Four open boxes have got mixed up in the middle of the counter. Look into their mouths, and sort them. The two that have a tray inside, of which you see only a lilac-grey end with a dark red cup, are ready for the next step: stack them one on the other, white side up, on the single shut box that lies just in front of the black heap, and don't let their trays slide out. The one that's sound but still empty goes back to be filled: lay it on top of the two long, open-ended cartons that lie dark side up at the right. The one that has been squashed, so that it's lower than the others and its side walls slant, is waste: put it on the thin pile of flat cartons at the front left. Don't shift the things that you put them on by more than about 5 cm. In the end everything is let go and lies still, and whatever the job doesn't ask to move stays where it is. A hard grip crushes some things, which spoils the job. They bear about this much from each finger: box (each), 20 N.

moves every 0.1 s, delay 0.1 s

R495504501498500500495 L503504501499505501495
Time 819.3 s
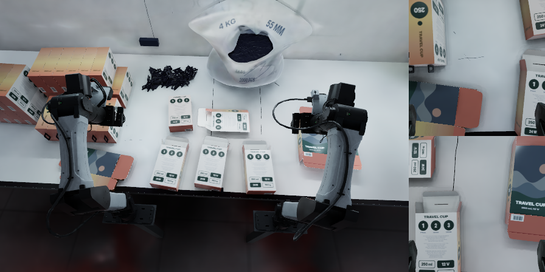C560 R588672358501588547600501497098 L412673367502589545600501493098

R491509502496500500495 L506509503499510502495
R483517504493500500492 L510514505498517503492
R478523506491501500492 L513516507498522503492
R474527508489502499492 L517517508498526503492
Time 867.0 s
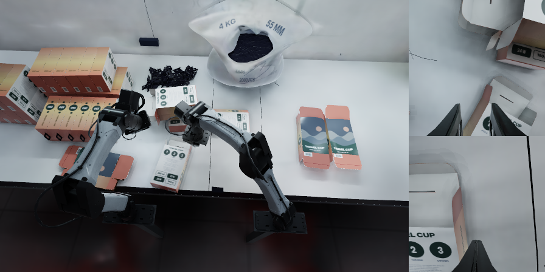C560 R488723365492600501595508471000 L435698376505588548594479528025

R504486502 L502498498
R502491501 L502500498
R501498499 L502500498
R501502499 L501500499
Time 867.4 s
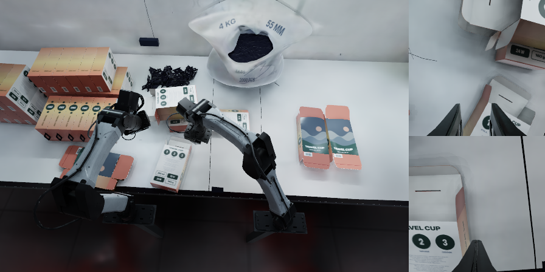C560 R489719366489599503595511470000 L435697375506587549594479528025

R500502500
hold
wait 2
R494508503498499502532
R490515507496498504532
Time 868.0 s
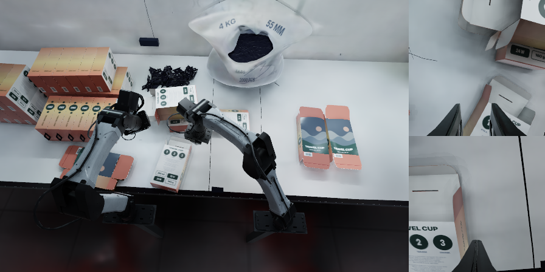C560 R490719366490599503595511470015 L435697375506587549594479528025

R483525512494497506517
R476535516492496507500
R479530511493496506500
R482529505493497502500
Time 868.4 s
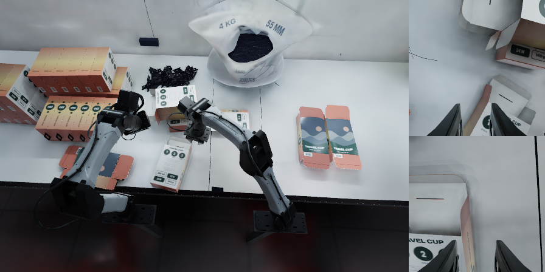C560 R487725369486599498595513471031 L435697375505587548594479528025

R483525503494497500500
R485524502494498499500
R489527499494499498500
R490524498495499497500
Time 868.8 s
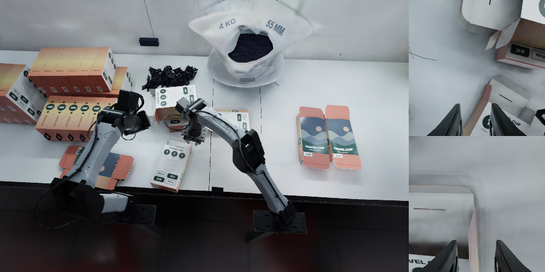C560 R484732371486599493595511472031 L435697375506587548594479528025

R491521498496499497500
R491520499497499498500
R492520497
R492518496498500498500
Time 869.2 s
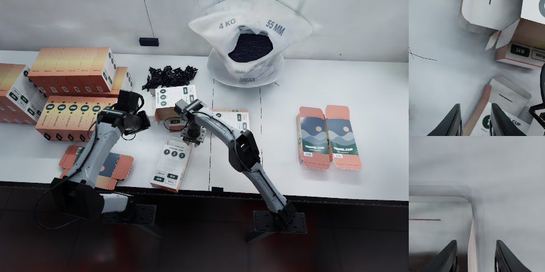C560 R484736372489599489596507472031 L435697375506587548594479528025

R493519494
R492521494
R494520493498500498500
R495519493498500497495
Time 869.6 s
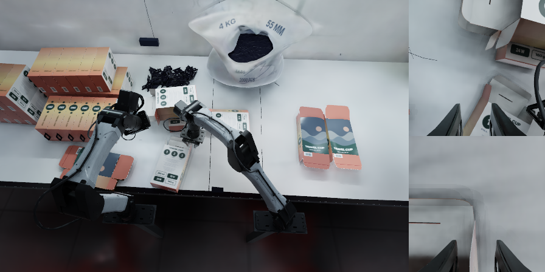C560 R483737372490599489596507472031 L435697375506587548594479528025

R496517493497500497495
R496516494498500498495
R495516496498500498495
R496514495498500498495
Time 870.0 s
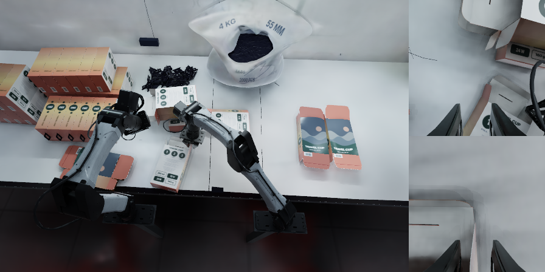C560 R483738371490599488596506473025 L435697375506587548594479528025

R496513496499500498495
R497506498500500500495
R498500500500501501495
R500499501500501500495
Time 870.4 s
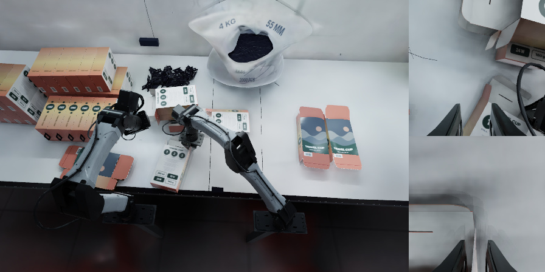C560 R482742370492599487596504473017 L435697375506587548594479528025

R501499500500500500495
R500499501500500500495
R501499501500500500495
R500499501500500500495
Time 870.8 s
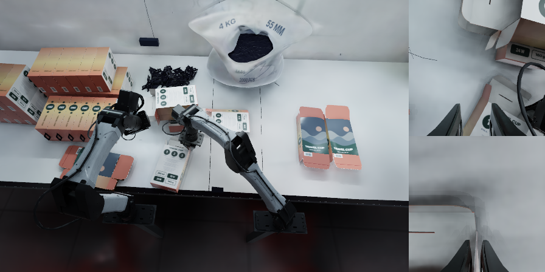C560 R482742370492599487596504472007 L435697375506587548594479528025

R500499501500500500495
hold
hold
hold
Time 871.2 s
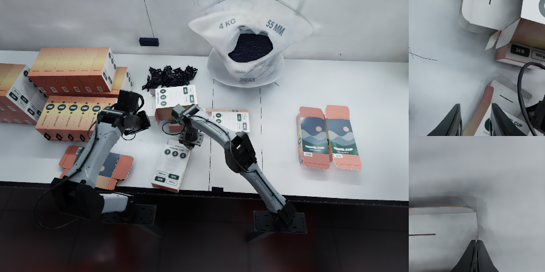C560 R481742370492599487596505472001 L435697375506587548594479528025

hold
hold
hold
hold
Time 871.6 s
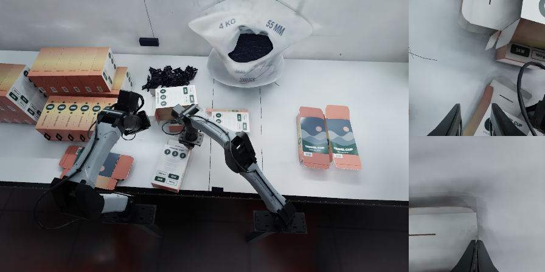C560 R481742370492599487596504472001 L435697375506587548594479528025

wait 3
R501493499500500501500
R503487498501500502500
R506476495501500504500
R511466492501500504500
R518452490502499505500
R523443490503499506500
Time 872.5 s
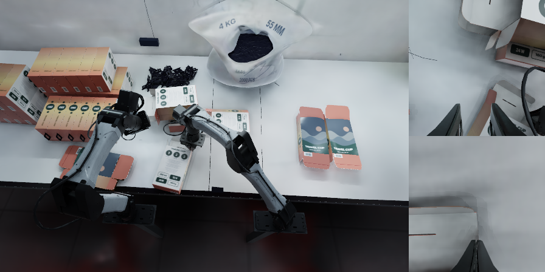C560 R484739367493599486596503472001 L435697375506587548594479528025

R526443490503499505500
R525449489502499505500
R517468490500499503500
R510482493
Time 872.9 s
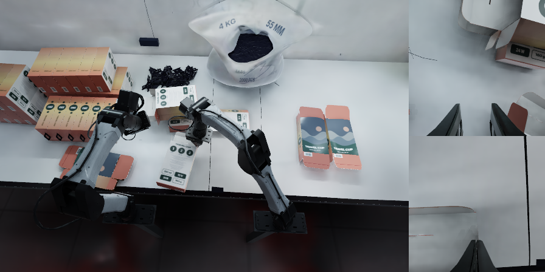C560 R491723365489599489596508472001 L435697375506587548594479528025

R505491494
R504492495
R503492495
R503492495
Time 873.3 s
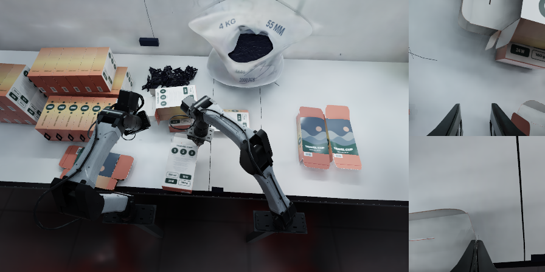C560 R492723365489599489596507473001 L435697375506587548594479528025

R503491496
R502491497
R500493498
R500497499
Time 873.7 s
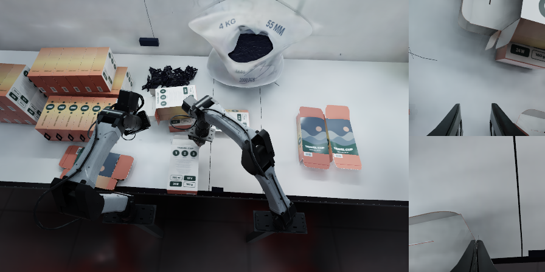C560 R493721364488599488596509473001 L435697375506587548594479528025

hold
R500502500
hold
hold
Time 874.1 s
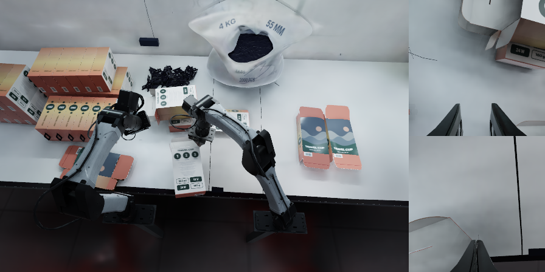C560 R493720364487599488596509473001 L435697375506587548594479528025

hold
hold
hold
hold
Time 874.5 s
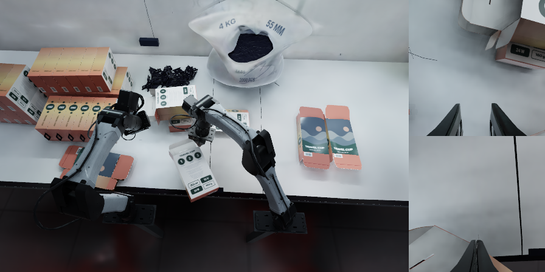C560 R493720364487599488596509473001 L435697375506587548594479528025

hold
hold
hold
hold
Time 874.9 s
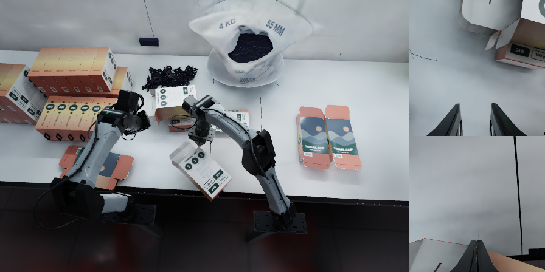C560 R493720364487599488596509473001 L435697375506587548594479528025

hold
hold
hold
hold
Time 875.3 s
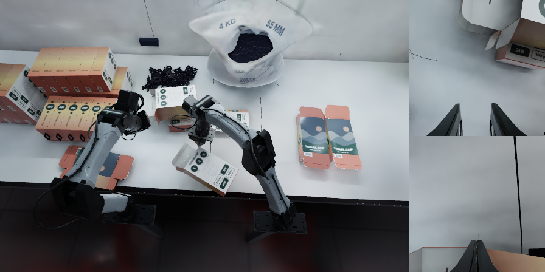C560 R493720364487599488596509473001 L435697375506587548594479528025

R500499500
R501497500
R507496502500503500500
R512494504500506501500
R526493505500511501500
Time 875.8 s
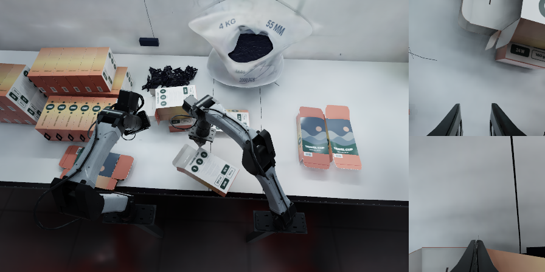C560 R494721364488599487596508472001 L435697375506587548594479528025

R536489504500516501500
R541486505501519502500
R541486505501520502500
R536490503501518501500
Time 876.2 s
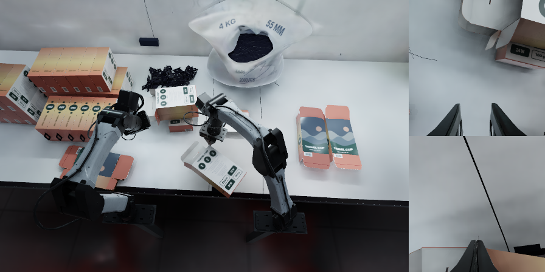C560 R506719365487598488591507458001 L435697375506587548594479528025

R536493503500518501500
R538494502500518501500
R538493503500518501500
R538493503501519501500
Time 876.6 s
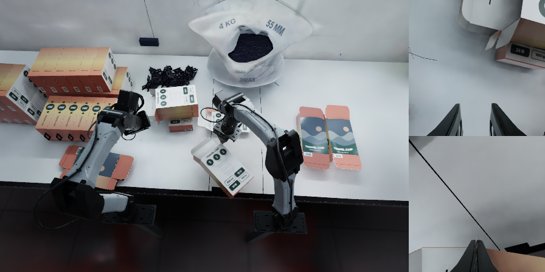C560 R520718366485598490581507442001 L435697375506587548594479528025

R538494503501519502500
R537496501501518501500
R538497502501518501500
R539498501501519501500
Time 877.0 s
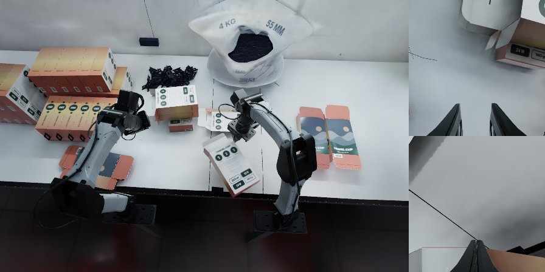C560 R533716367483598494568507427001 L435697375506587548594479528025

R537498502501518501500
R538498501500518501500
R538499501501518500500
R536499501501518500500
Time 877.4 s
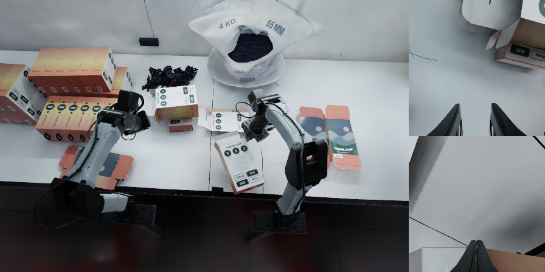C560 R546716367482598497553507415001 L435697375506587548594479528025

R537499501501518500500
R539499501501519500500
R537500501501517500500
R537500501501518500500 L508503500501498498500
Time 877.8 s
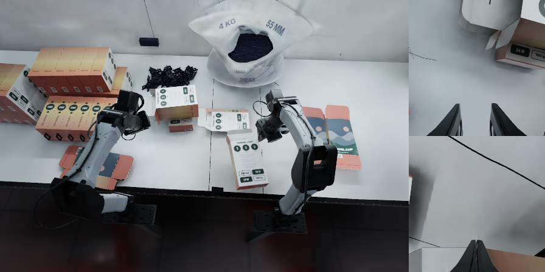C560 R560715367482598501535507407001 L435697375506587548594479528025

R539500500501518500500 L516506501501496496500
R536500500501517500500 L519508501501495496500
R536500500501517500500 L526515499500492494500
R537500500501518500500 L531521498500489493500
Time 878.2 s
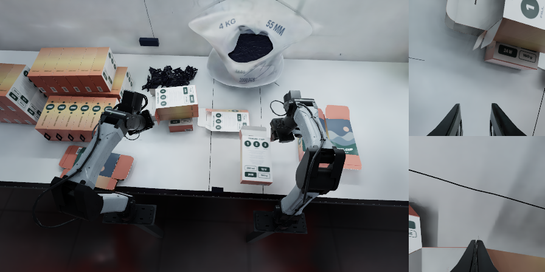C560 R573715367482598505517508402001 L441696376509585551592473528025

R536501499501517500500 L531524498499487493500
R535500499501517500500 L530526498498485493500
R535500499500517500500 L531528500498484492500
R535500500500517500500 L531530500498484493500
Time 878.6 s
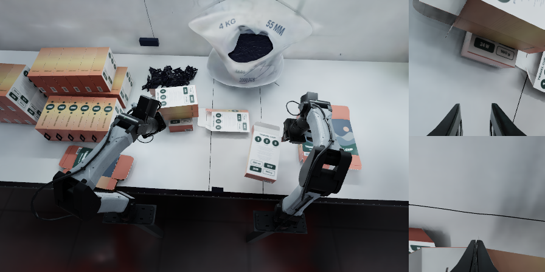C560 R586716367483598508498508400001 L453699376514583555587464533025

R536500502501518499500 L531530500498483493500
R537500504501518499500 L531530501498483493500
R538500505501518499500 L529530502499483493500
R539500507501518499500 L529531503499483493500
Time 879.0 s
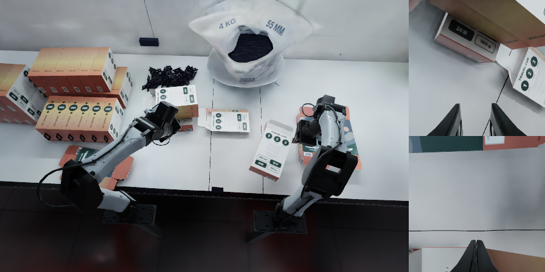C560 R597715365485598511479507402001 L467704376516580557578454542025

R540500507501519499500 L529532505499484494500
R539500507501518499500 L527532506498485495500
R540500507500518499500 L527531509499485495500
R541501507500519499500 L530526513501485494500
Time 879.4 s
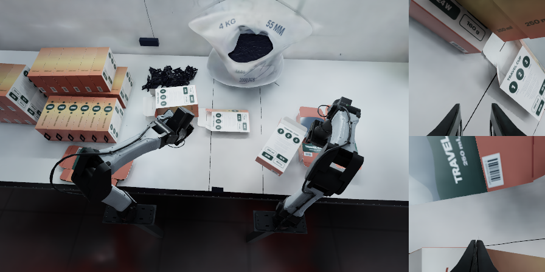C560 R610715365487598514461508408001 L479712378516580558569449551025

R540501505500518499500 L531521515502486493500
R540501503500519499500 L531518519503487493500
R541501504500519499500 L530519521503487493500
R539501504500518499500 L528519521503488494500
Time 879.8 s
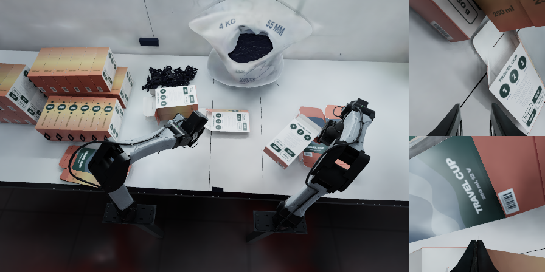C560 R624715365490598517443508418001 L491720383516577561557442558025

R541502503499520499500 L524518518502490495500
R543502502499521499500 L521516517502491496500
R538502501499519499500 L516513514502492497500
R539502500498520499500 L510510509502494499500
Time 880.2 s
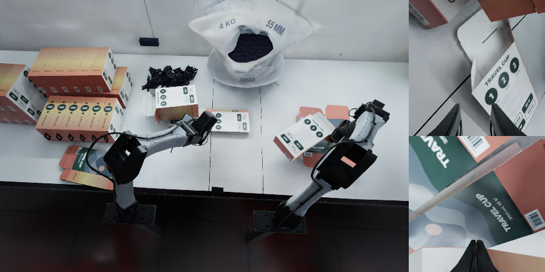C560 R637715365494598520428509431001 L499725388515576563549439562025

R542502500498521499500 L504506505501496500500
R539502501498519499500 L502503503501497501500
R541504499498520499500 L502504503
R543504500498521499500 L501505502
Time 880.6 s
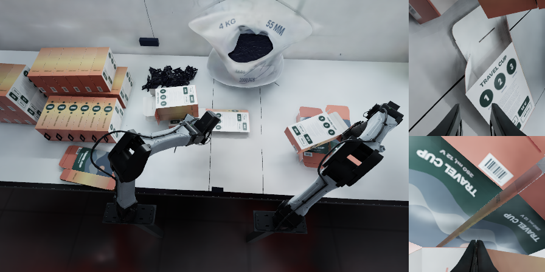C560 R648715365497598520417509445001 L500724388515575564547438562025

R537505500498518499500 L501507501
R536507498497518499500 L500506500
R536508499498518499500 L500503500
R534509499498517498500
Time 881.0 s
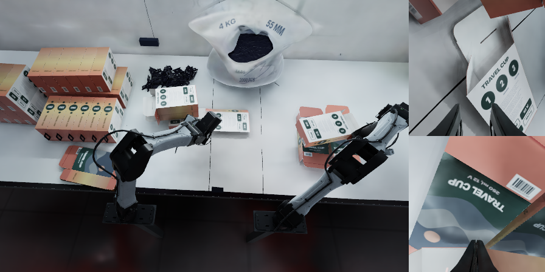C560 R660716365500598520408509461001 L500726389513576564547438563025

R528511498498515499500
R518511498497510499500
R511510499498507499500
R507514499498504499500
